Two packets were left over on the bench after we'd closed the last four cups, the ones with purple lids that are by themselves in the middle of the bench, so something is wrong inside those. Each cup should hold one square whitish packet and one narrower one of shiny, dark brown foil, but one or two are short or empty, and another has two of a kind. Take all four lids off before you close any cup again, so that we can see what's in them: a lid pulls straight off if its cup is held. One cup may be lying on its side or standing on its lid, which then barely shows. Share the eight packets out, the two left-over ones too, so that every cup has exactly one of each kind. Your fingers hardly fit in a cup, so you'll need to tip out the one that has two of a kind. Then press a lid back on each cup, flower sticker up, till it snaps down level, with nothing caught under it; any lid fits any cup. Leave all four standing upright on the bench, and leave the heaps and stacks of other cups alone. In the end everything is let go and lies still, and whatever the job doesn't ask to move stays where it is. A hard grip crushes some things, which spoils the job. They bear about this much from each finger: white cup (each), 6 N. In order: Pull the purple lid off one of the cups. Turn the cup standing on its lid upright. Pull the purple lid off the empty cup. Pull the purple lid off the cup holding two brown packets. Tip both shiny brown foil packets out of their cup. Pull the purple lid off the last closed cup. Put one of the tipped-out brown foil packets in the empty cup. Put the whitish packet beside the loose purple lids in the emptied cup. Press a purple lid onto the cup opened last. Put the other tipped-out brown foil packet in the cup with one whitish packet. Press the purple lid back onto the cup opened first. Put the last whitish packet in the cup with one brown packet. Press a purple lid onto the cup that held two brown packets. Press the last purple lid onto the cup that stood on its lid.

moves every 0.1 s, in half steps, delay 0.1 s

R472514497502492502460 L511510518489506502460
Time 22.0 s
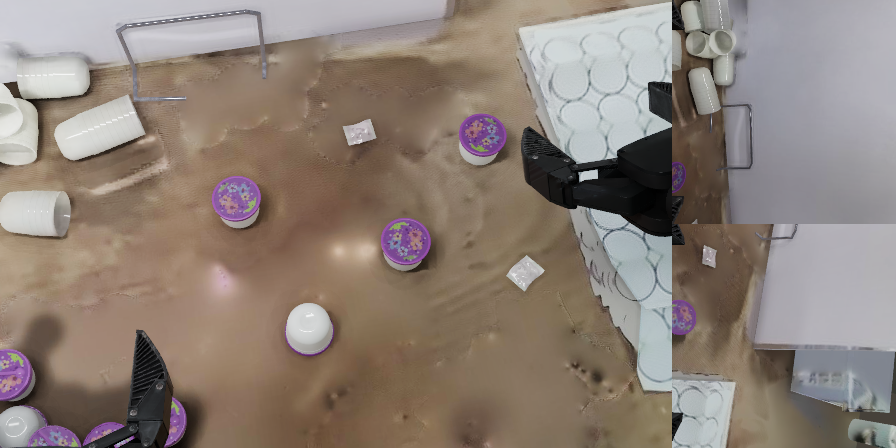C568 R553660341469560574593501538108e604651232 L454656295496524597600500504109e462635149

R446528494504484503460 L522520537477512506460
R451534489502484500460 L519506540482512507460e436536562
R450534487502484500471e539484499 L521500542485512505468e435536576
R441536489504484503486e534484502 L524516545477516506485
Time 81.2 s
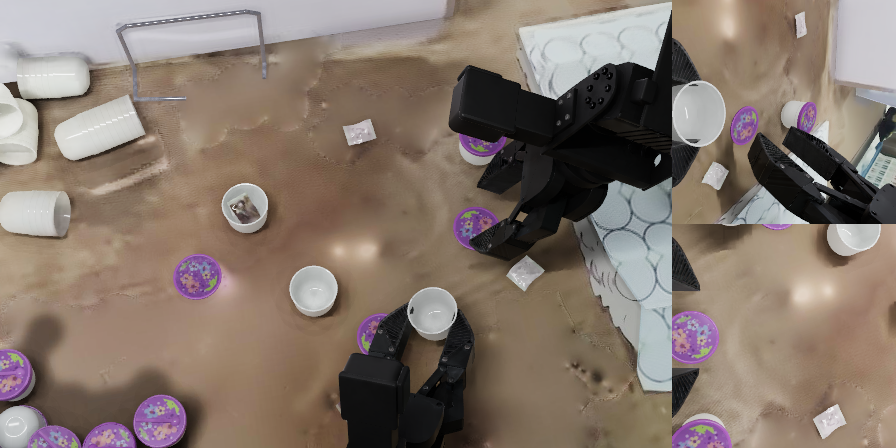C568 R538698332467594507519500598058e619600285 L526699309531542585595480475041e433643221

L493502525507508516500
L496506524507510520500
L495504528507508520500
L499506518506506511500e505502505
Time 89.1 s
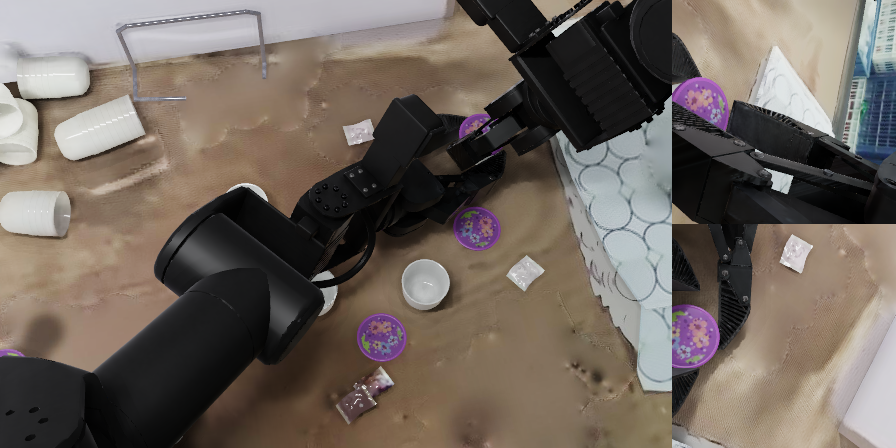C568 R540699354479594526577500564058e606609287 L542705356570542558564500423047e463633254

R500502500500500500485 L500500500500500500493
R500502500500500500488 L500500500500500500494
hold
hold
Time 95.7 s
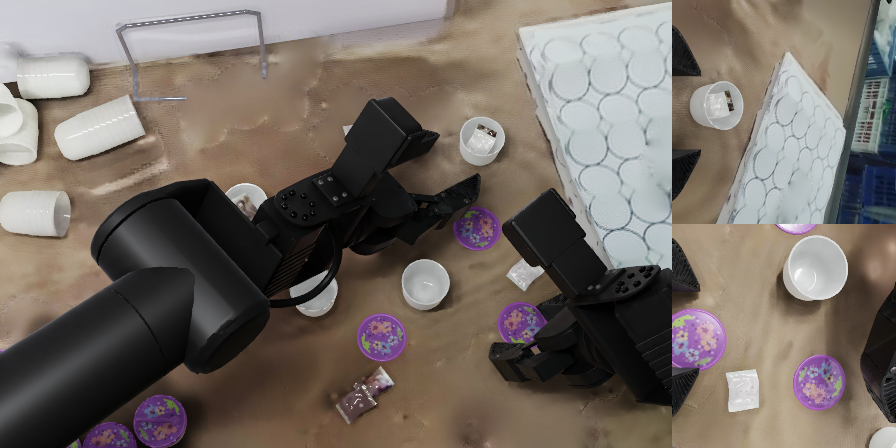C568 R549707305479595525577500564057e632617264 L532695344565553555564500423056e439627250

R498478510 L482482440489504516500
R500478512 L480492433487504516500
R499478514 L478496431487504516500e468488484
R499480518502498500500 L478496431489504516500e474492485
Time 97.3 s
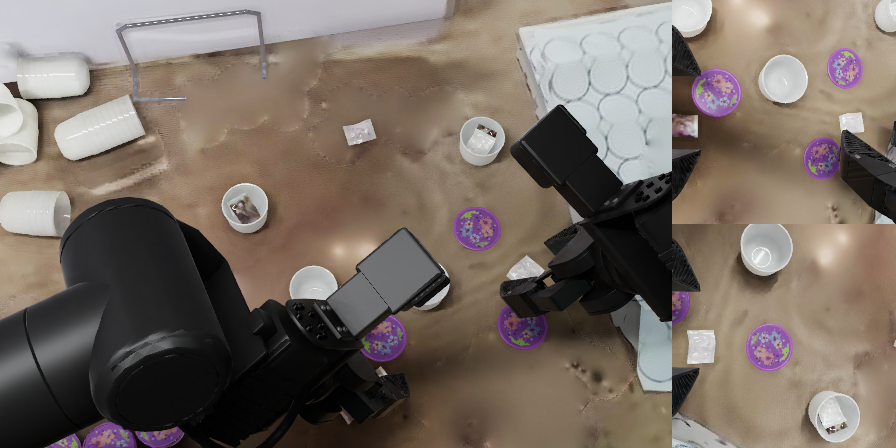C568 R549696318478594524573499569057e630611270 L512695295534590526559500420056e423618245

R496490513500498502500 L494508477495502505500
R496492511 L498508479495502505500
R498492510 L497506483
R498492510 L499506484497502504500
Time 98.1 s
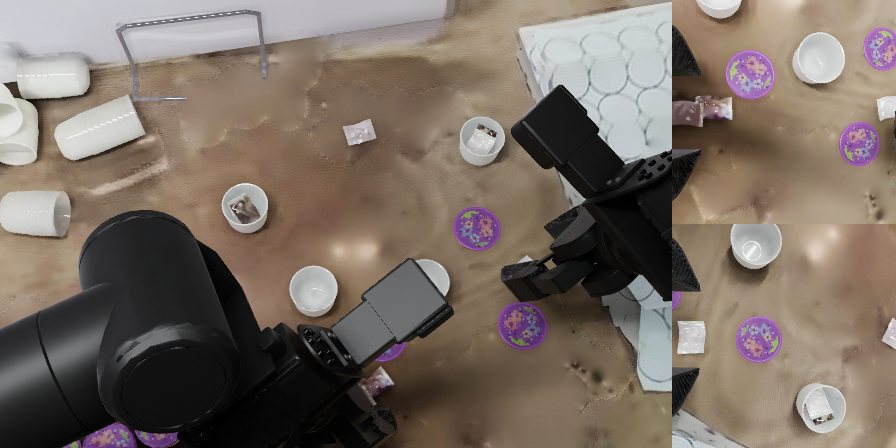C568 R549694321477594524572499570057e630611271 L509697288529594521559500419056e424619246

R497496504
R497496504
R497496504
R498496502
R498496502
R497496504
R497496504
R498496502
R498496502
R498496502
R498496502
R498496502
hold
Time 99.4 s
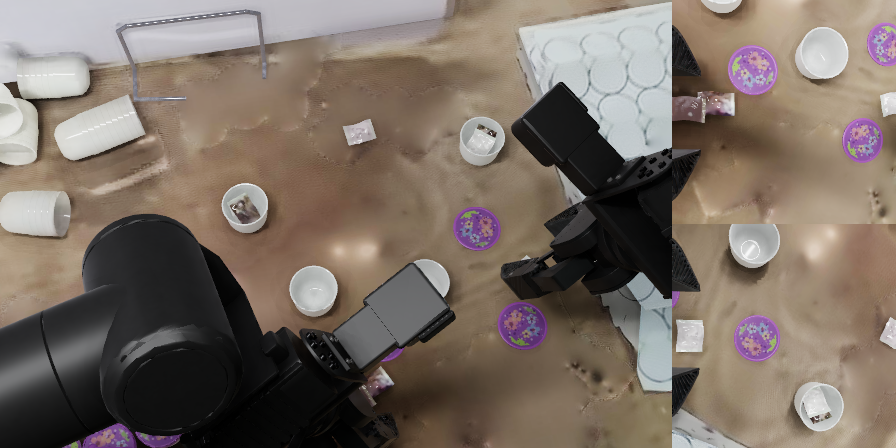C568 R549694321477594524572499570057e630610271 L509698287528594520559500419056e424618246

hold
hold
L500514502500502500486
L500526502500502500486
L498530500500502502489
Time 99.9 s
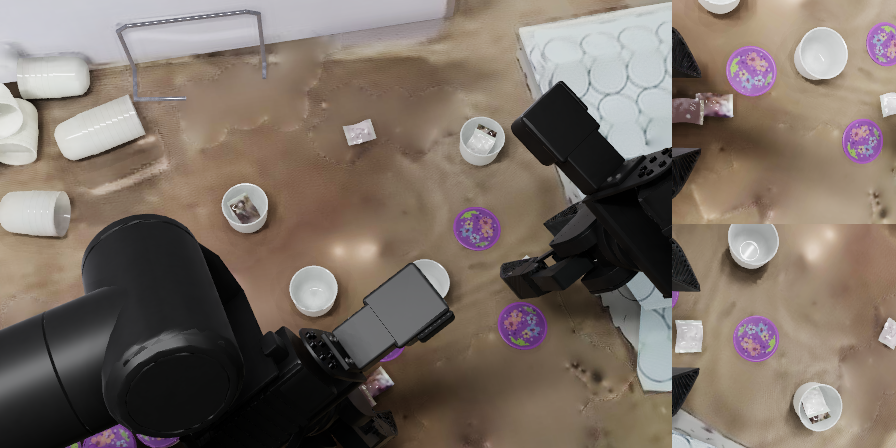C568 R549693321477594524572499570057e630610271 L509699288528594521558500419050e424618246

L500526498
L502520498
L502518498
L502514498
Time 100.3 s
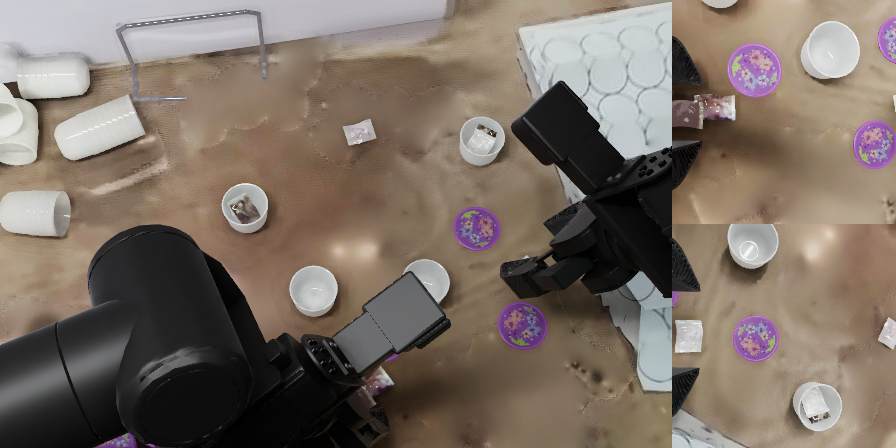C568 R549693321477594524572499570057e630610271 L509703288528594521558501418043e424619246

L500514498
L500516498
L500514498
L502508498
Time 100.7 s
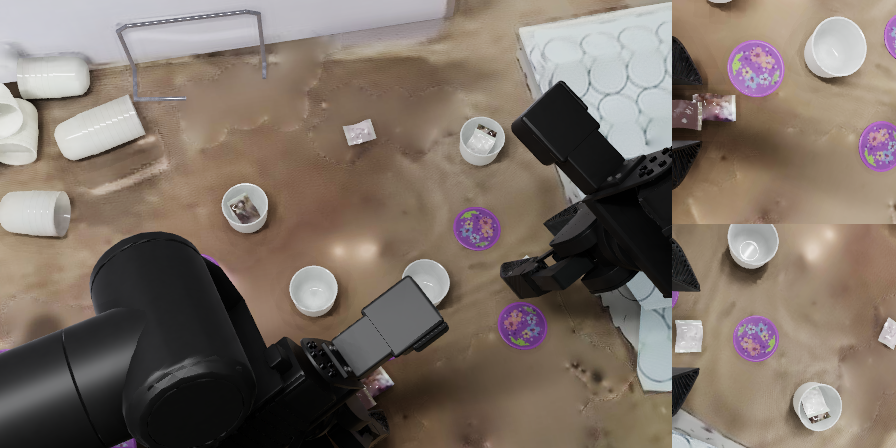C568 R549693321477594524572499570057e630610271 L509706288528594521558501418043e425620246

L502504498
hold
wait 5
L502500500500502500467
L502498500500502500467
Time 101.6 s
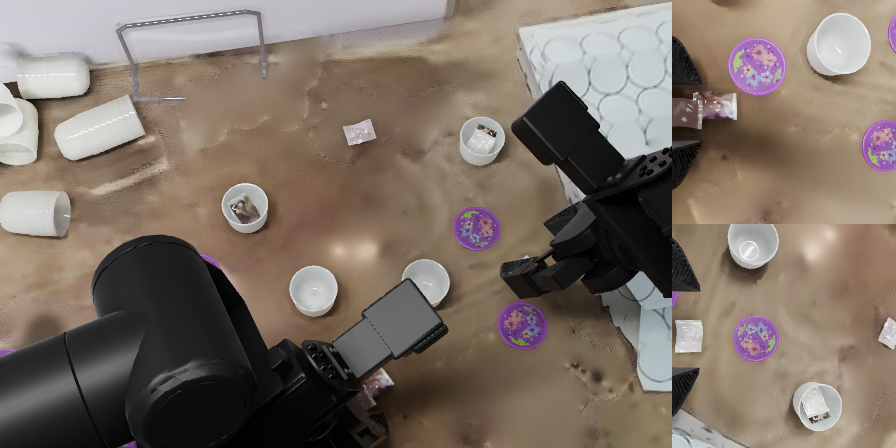C568 R549693321477594524572499570057e630610271 L509707288528594520557500418040e425620246

L500498502500500500475
L500498502500500500491
L500498500500500500494
L500498500500500500494
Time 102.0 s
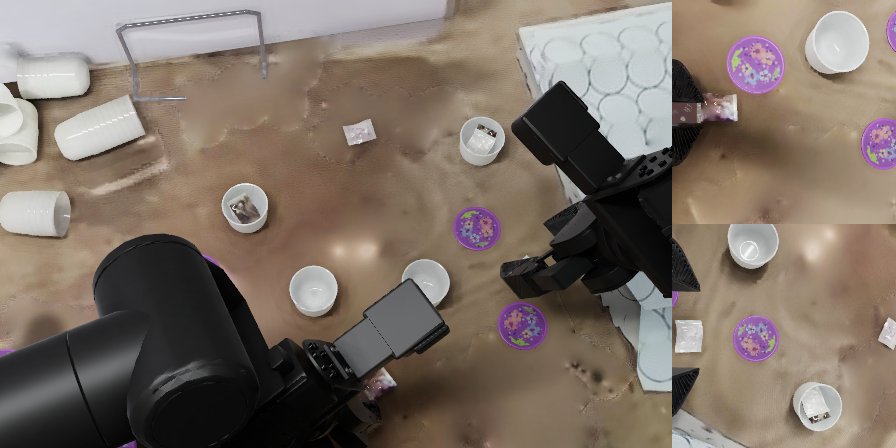C568 R549693321477594524572499570057e629611271 L509707288528594520557500418017e425620246

L500498500500500500494
L500498500500500500504
R500516502496500497492 L497474508500494500500
R500532502493500495492 L494450513500488500500
R498542502493500493493 L488444530502476500500
R498544500493500493500 L483450540502468500500
R498540500495500495500 L479468547500466498500
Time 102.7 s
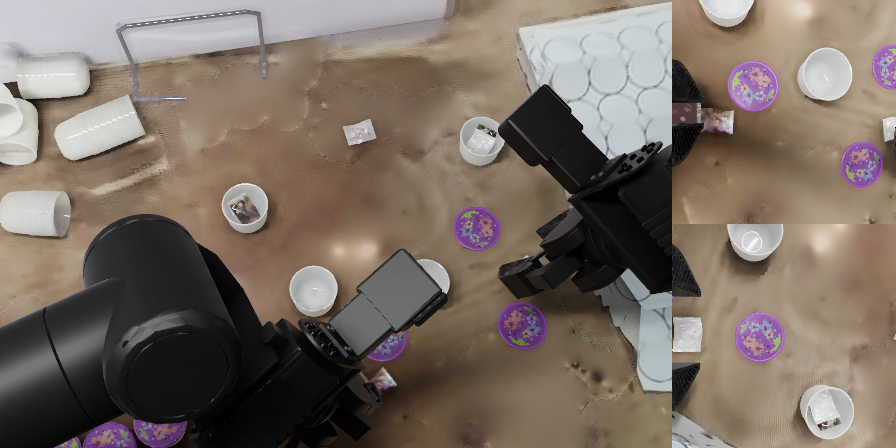C568 R549699322480596521572500570049e626613273 L508698291525594523567501425017e425619246

R498536500495500495500 L476480553500464498500
R500528498 L472492556500464500500
R498520498 L474498554500466500500
R500512498 L485502536500480500500
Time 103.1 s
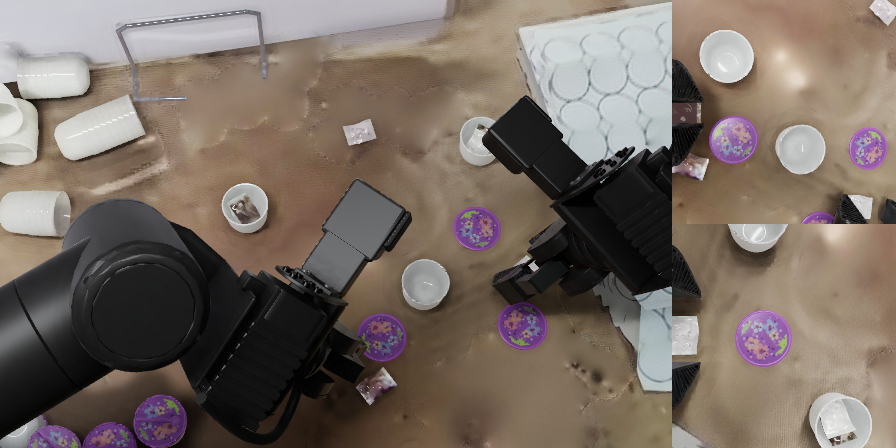C568 R549705322483597518571500570049e623615274 L503694302519594529583500444017e425619246

R498510498 L486502530498484500500
R500508498 L486500530498482500500
R498508498 L486498534500482500500
R500508498 L491500527502486500500
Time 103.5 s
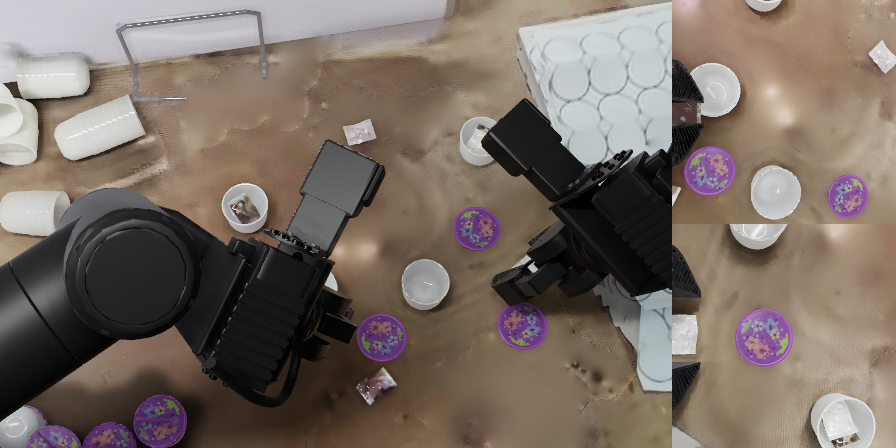C568 R549706322483597518572500570049e622615274 L500695308515594530590500455017e426620247

R500506498 L493500517502490500500e507510497
R500506498 L496504509500494500500
R500506498 L497510508498494500500
R500506498 L496512509
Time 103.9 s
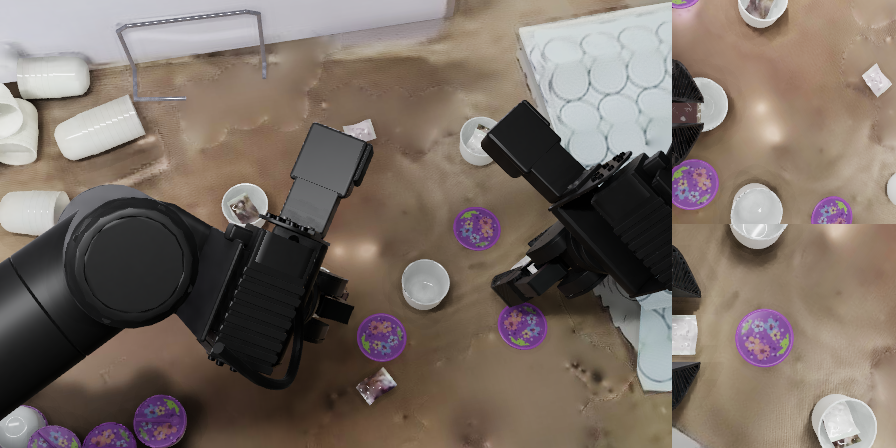C568 R549706322483597518571500570049e622616274 L499695311513594532592500461017e427621247

R498508498 L496512509500494500500
R498508500 L496510509500494500500
R498506498 L497510508
L497506506
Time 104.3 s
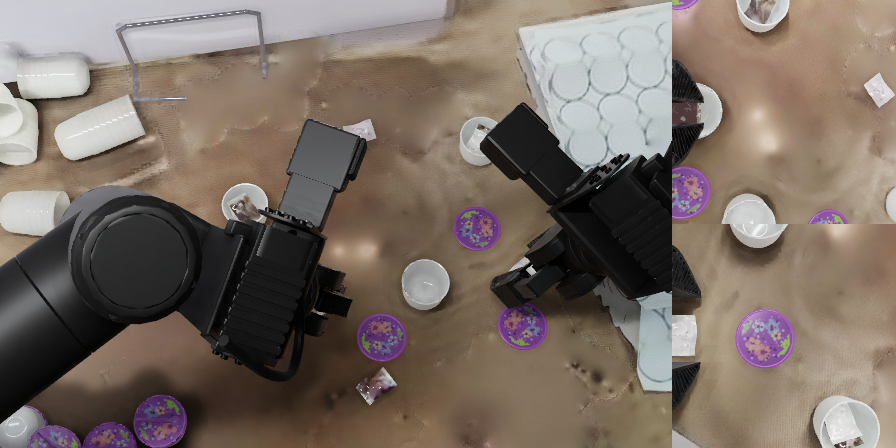C568 R549707322483597518572500570049e622616274 L498697313512594532593500464017e428622247

hold
hold
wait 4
L503500505
L504500509
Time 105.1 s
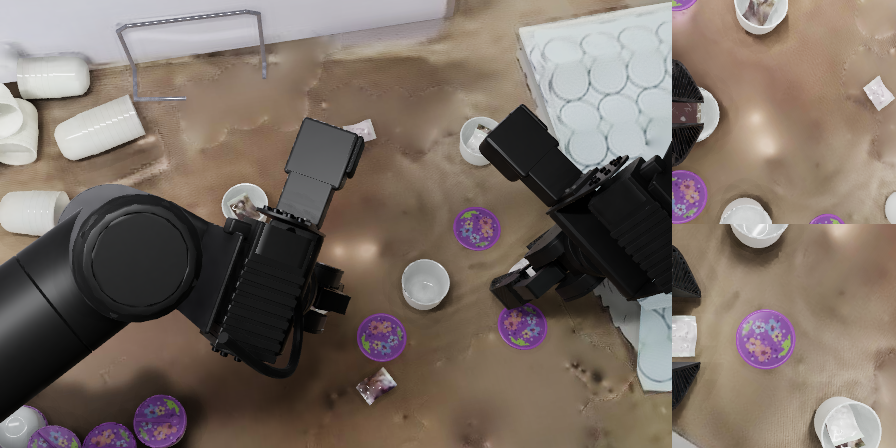C568 R549708321483597518572500570049e622616274 L498698314512594532594500465017e428622247

L503498509
L499498504
hold
hold
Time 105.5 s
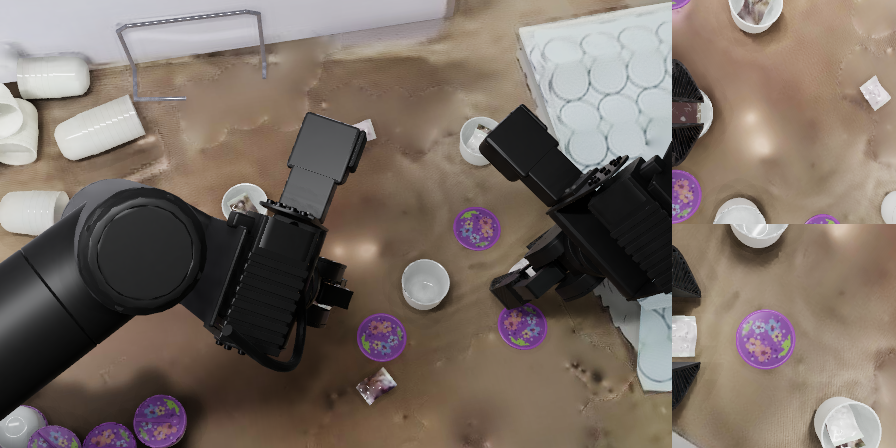C568 R549708321483597518572500570049e622616274 L498698315512594532594500465017e429622248

R500498500500500500468 L500498500500500500540
R500498500500500500468 L500498500500500500540
R500498500500500500476 L505488493502504498533
R502498502500500500491 L511476486502508498514
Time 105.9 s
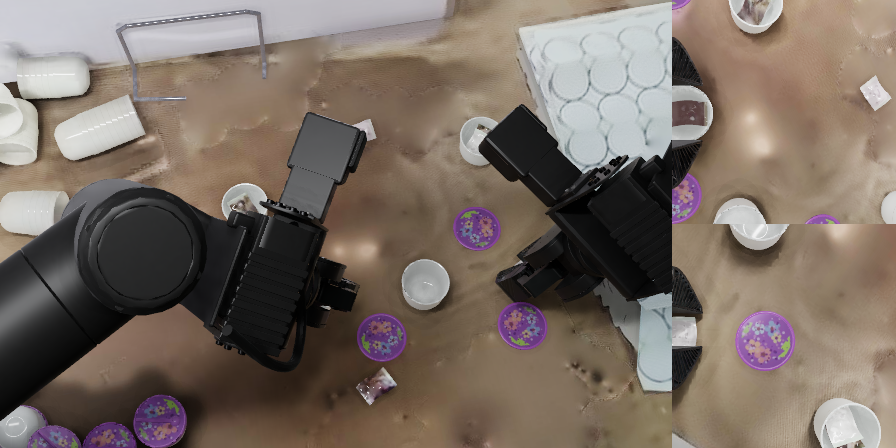C568 R549707321483597518571500570025e622616274 L498697315512594532594500465048e429622248

R494472501500500500492 L520484469503520496500
R486446497500502500493 L530496457505532497500
R464438499504504501493 L529506452505532497500
R448448497502506500490 L527508454505528497500
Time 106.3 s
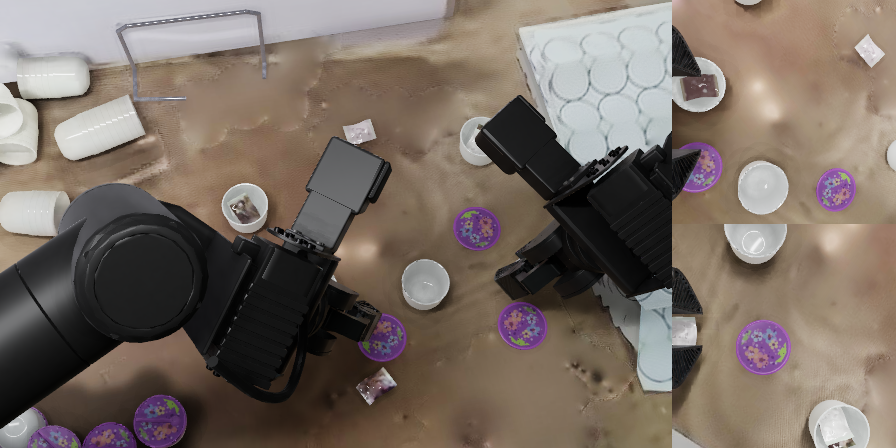C568 R547702320484597518573500569025e621615275 L503695308520593532587499450056e427621247

R443460492 L519508463504522499500
R440478493502504502490 L519506465502520498500
R443492492 L518506469502520498500
R444500484500504502490 L513506472502518498500
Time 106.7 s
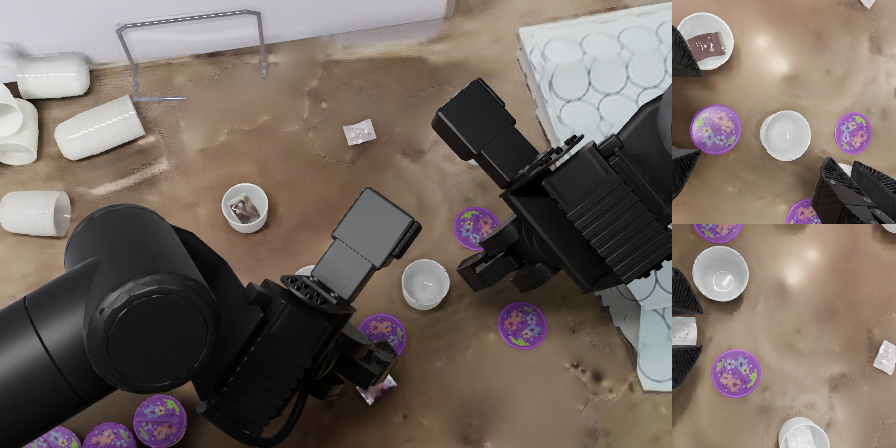C568 R536695319484597519575499566024e616617278 L508696301526591531578499437056e425621245

R457500490 L513504476502514500500
R471500493 L507504483500508500500
R479504494498502500490 L509504483500510498500
R482506497e480516498 L509502481502512498500
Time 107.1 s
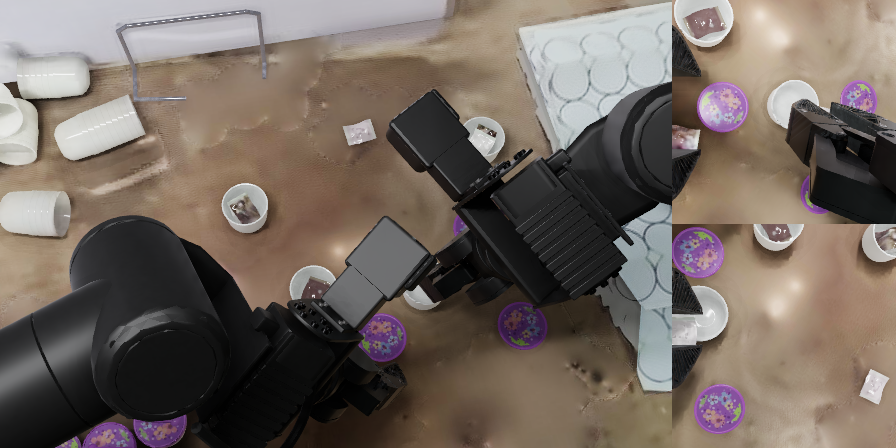C568 R528695317484597519576500565024e610620280 L511697297530591530572499430056e424621244

R482508497e482516497 L508502481502510500500
R484508497 L507502485502508500500e501508494
R488506500 L506504487500508500500
R488506500502502500504 L509502485500508498500
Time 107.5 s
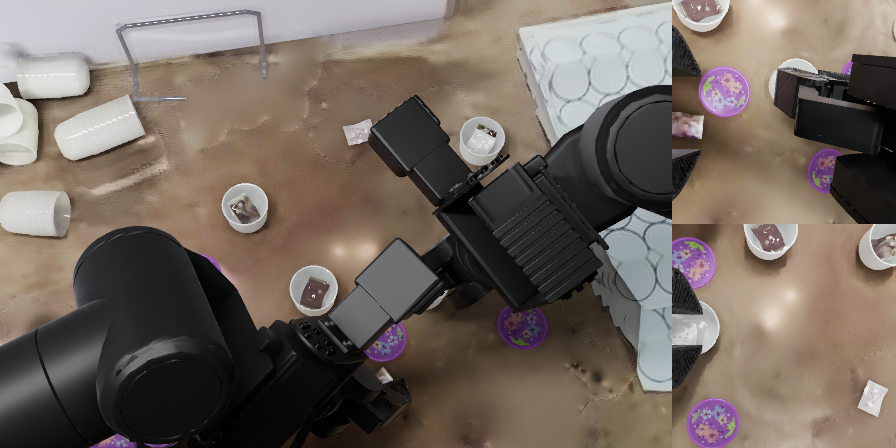C568 R525697316484597519576500564024e607622279 L512698294532590529567500425056e424622243

R488506498500502500490 L510500488502508498500
R491506494500500500493 L506502487500508498500
R496502497500500500493 L503502492
R500500500500500498493
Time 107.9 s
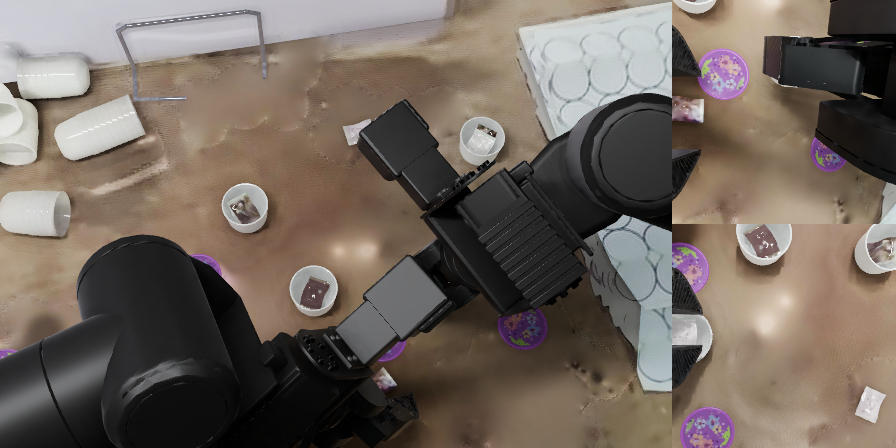C568 R523698316484597519577500564024e606623279 L514698292535590527562499422056e424622243

hold
hold
hold
hold
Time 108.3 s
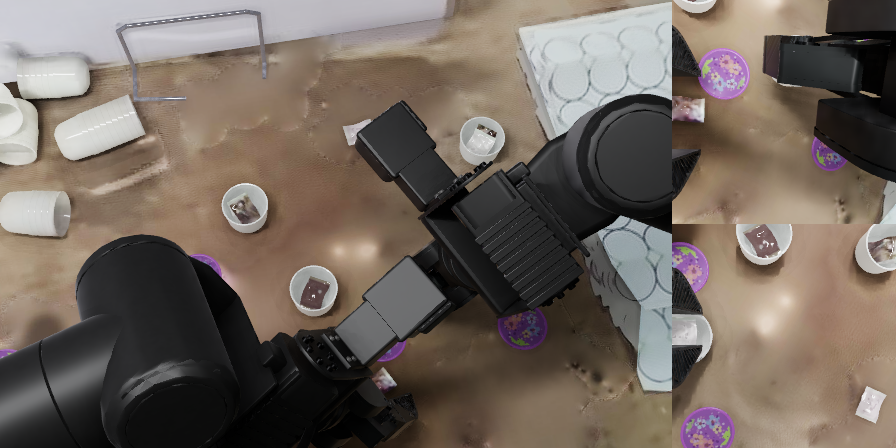C568 R523698316485597519577499564024e605623280 L514698292535590527562499422056e423622243

R500500500500500500531 L500502500502504500487
R500500500500500500531 L500506500502510500487
R505486507500494502525 L500510498500514502489
R512472514502486502509 L500510500500514502495
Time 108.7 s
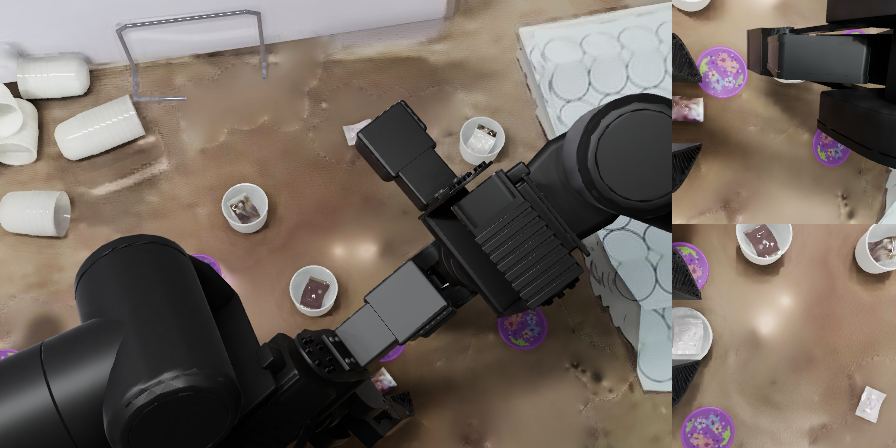C568 R523698316484597519576500565049e606622280 L514699292536589526559500419046e423621243

R524476535504476503500 L500510500500514500500
R530488546503468505500 L502510500500514500500
R537494552504466503500 L498510500500514502500
R538494550506466503500 L500510500500514500500
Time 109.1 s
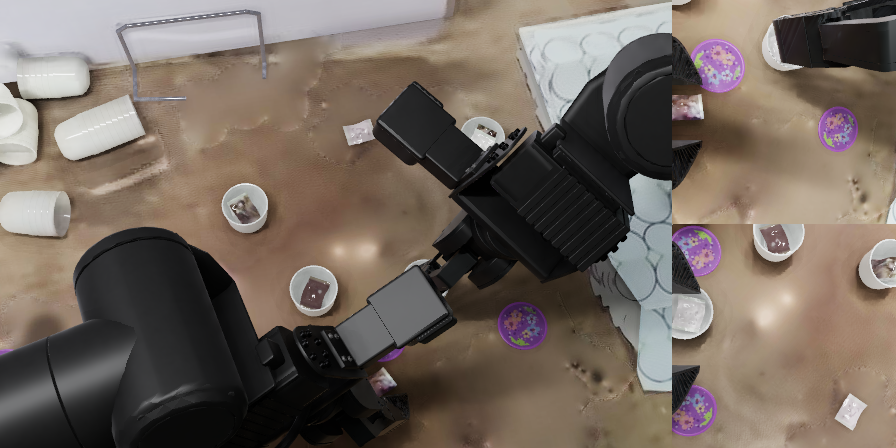C568 R527695321478596516562501578054e608617282 L514701291538590522550500413043e423619245

R531502542505464505500 L502512500500514500500
R532514534504464503500 L498514500500512502500
R528528525504464503500 L500516502
R523534520504466503500 L502514500
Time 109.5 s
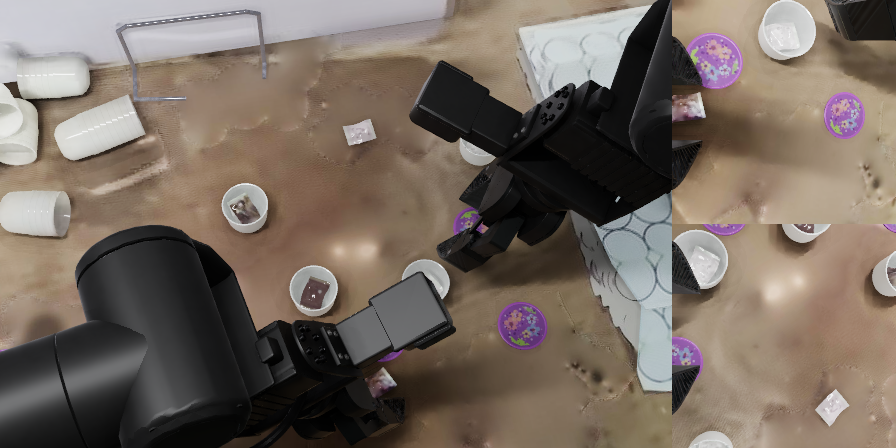C568 R533697329471595512540501592054e613610283 L514703291540590519542500409043e423617246

R519526509502478500500 L500510498
R515524509500486498500 L500508498
R509522508500488500500 L500506498
R507524505500488500500 L502506498
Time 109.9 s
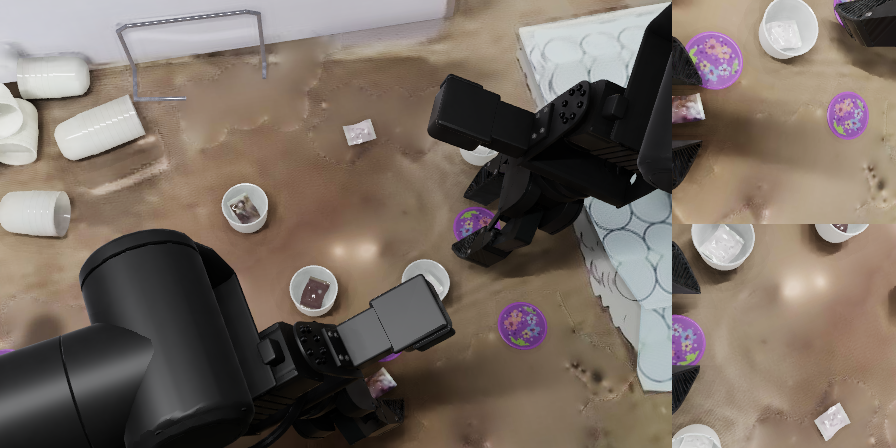C568 R535703332468595508525500597054e616607284 L514705292540590519542500409043e423617246

R505518505500490500500 L502506498
R505516505502492500500 L502504498
R502510502
R502510498 L502504498
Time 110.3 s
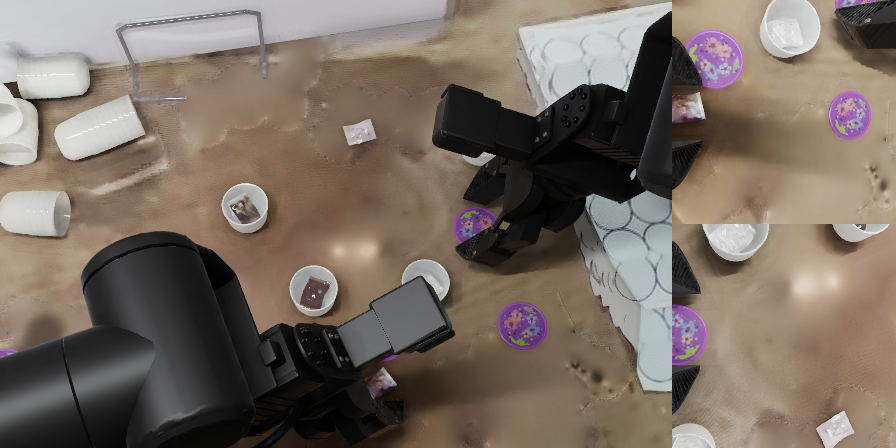C568 R536706333468594507519499598054e615607284 L514706291540590519542500409043e423618246

R504514501 L502506498
R502516498 L500506498
R501512496 L500504498
R498506498
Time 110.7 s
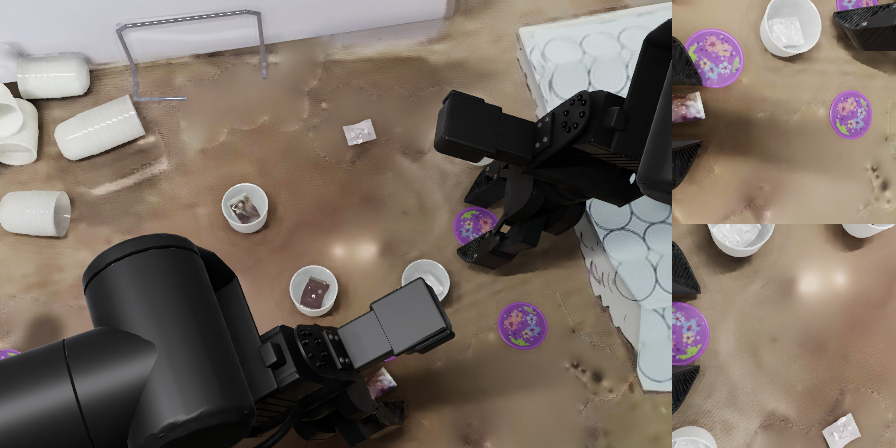C568 R536708333468594507519499598054e615608284 L514706291540590519542500409043e424618246

R500504498
R501504496
R501504496
R501504496
R501504496
R501504496
R501504496
R501504496498498500485 L502500500500500500468
R501502496498498500485 L502500500500500500468
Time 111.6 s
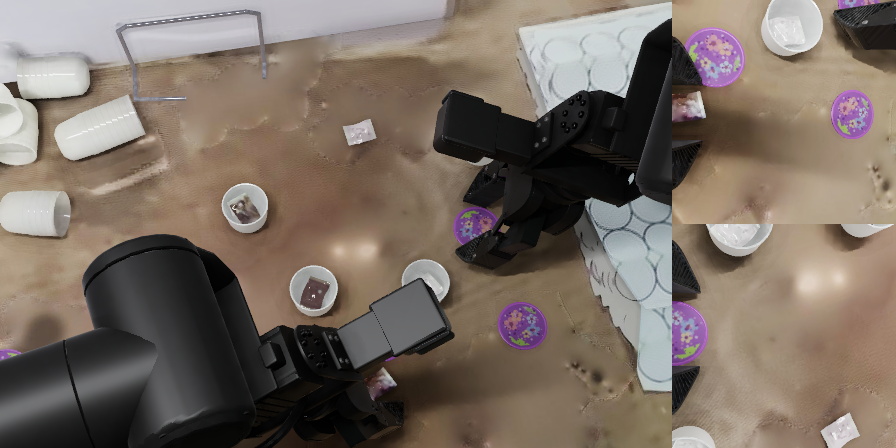C568 R536708333467594507518499598053e615608284 L514706291540590518542500409040e424618246

R502502498500500500488 L500500500500500500475
R504504499500500500494 L498498500500500500490
R505478505500510500494 L501480504500494500494
R506452509500518498494 L503460509500488500494
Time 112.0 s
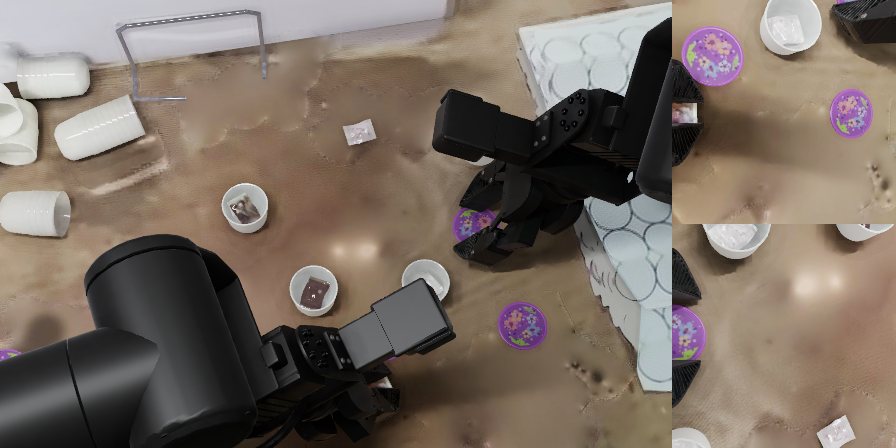C568 R536708333467594507519500598046e615608284 L515706291540590518542500409017e424618246

R500432522502528500504 L508450522500476498494
R497428530502534502500 L513450527500468498504
R500438535502538502500 L517462531500464498500
R497448538502538502500 L518470538500462498500
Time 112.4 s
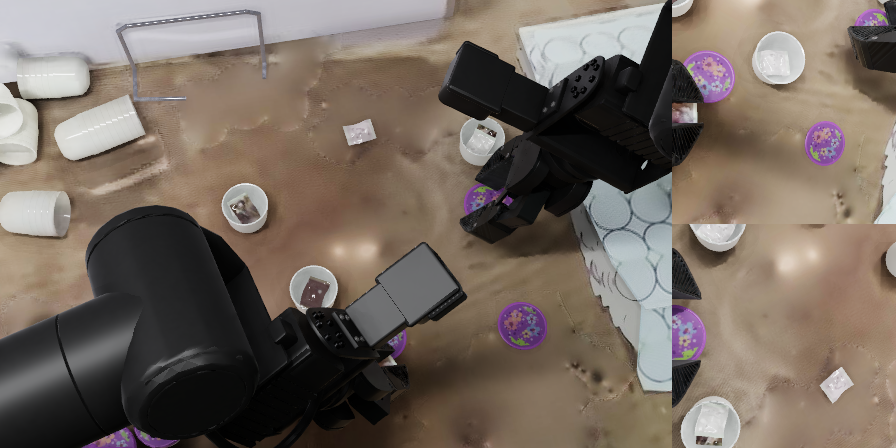C568 R537697336470595513539500592046e615607284 L516697295536590526558500419017e426621246

R499466551500538502500 L519484540500462500500
R501480561500540502500 L520492544500464500500
R502490565500540502500 L524498545498464498500
R501496559500536502500 L520500544498466498500
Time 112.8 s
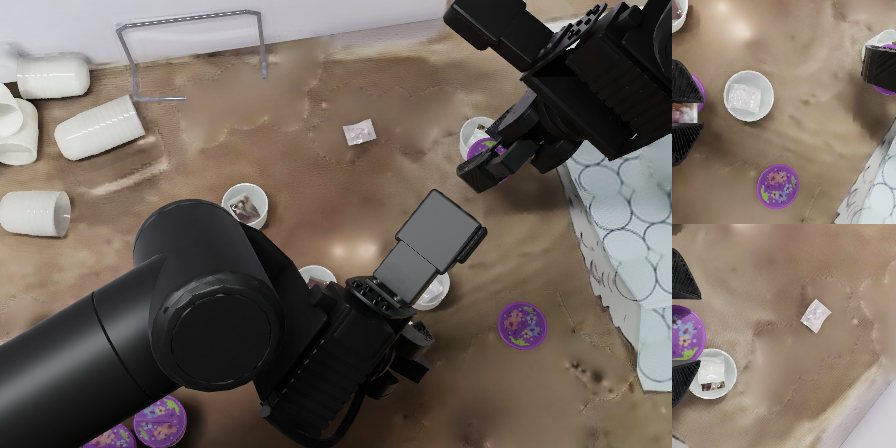C568 R538691347475595521563499578046e611609286 L520694304527590535578501437017e434627247

R501498541500524502500 L515500527498478500500e535522500
R500510524500514502500 L512500525500480500500e533520500
R500518520500512500500 L513500527500478498500
R501520518500510500500 L513500527498478498500
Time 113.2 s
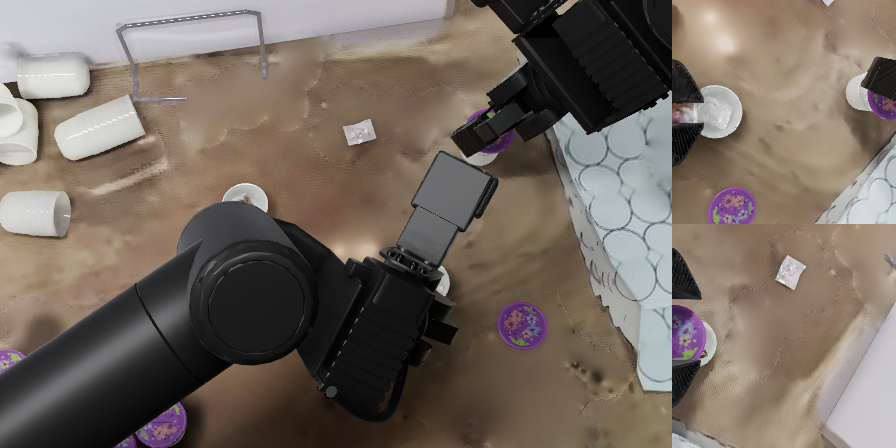C568 R539692354479594525575499567046e605611287 L522694311521590539588501452017e441631248

R496512511500506502500 L509500518498486500500
R499512506 L506504511500492500500
R500514502 L504508509500494500500
R500514500 L503510507500494500500
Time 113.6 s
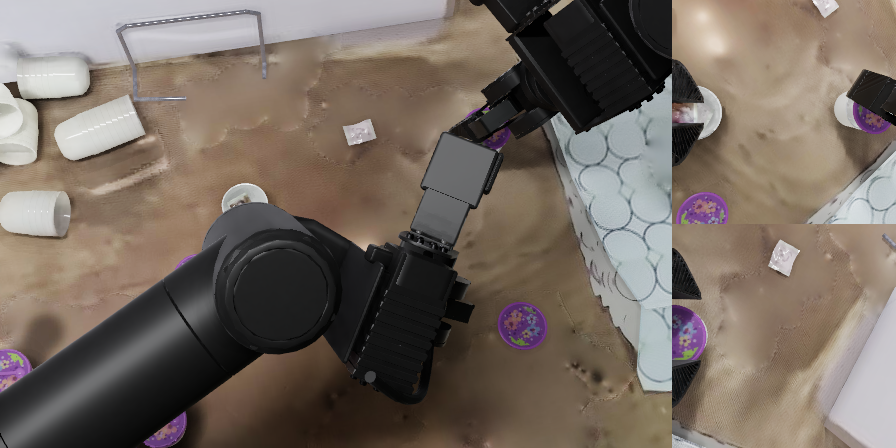C568 R539695356479594526577500564046e603612287 L524695315518590541592500460017e445632249

R498514500 L503508507500494500500
R498514502 L503510507500494500500
R500516500 L503508509500494500500
R500512500 L501506504
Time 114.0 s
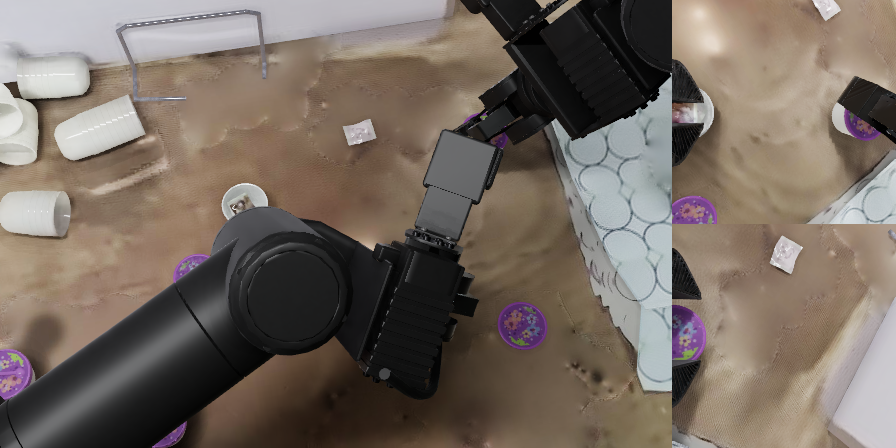C568 R539698356479594526577500564046e603613287 L525697316516590541593500464017e447633249

R500504500
Le495492505
Le495492505
hold
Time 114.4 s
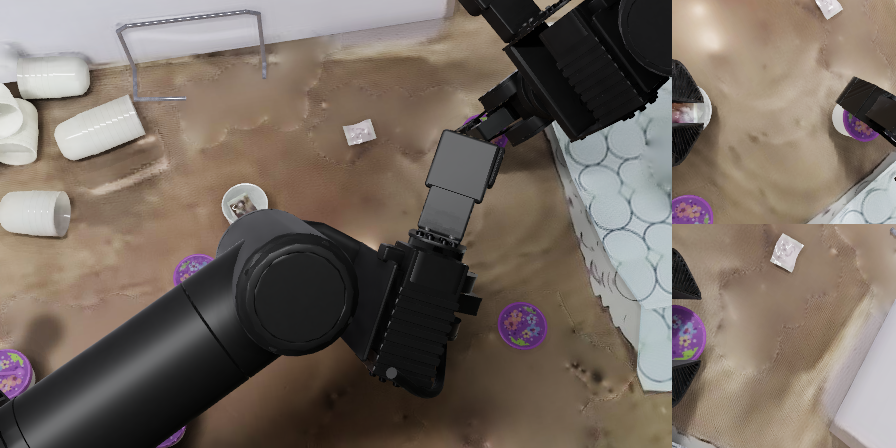C568 R539699356479594526577500564046e603613287 L525697316516590541594500465017e447633249

hold
hold
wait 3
R500502498500500500514 L500500500500500500539
R500502498500500500510 L500500500500500500539
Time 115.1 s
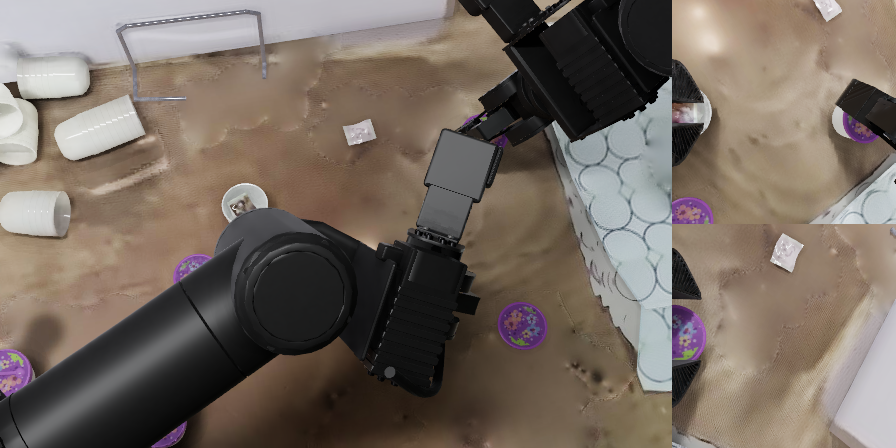C568 R539699356479594526577500564047e603613287 L525697317515590541594500465020e446632250

R498488500500500500507 L477486502500502502532
R494472501 L453472504498504502514
R476466508504508503500 L431478512498504502500
R461468511506516503500 L426490513498504502500
